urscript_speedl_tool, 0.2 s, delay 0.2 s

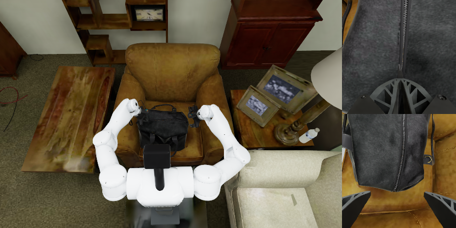R 149 1264 691, -39 88 27, -6 -32 95, 87. L -168 1341 721, 38 92 9, 5 7 -100, 9. Camera 1755, 1 87 50, 100 -1 0

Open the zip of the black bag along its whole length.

speedl(in_tool([0.000, 0.000, 0.000, 0.00, 0.00, 0.00]), a=5) # right
rq_move(1) # right
speedl(in_tool([-0.024, -0.001, -0.006, 0.00, 0.00, 0.00]), a=5) # left
rq_move(255) # left
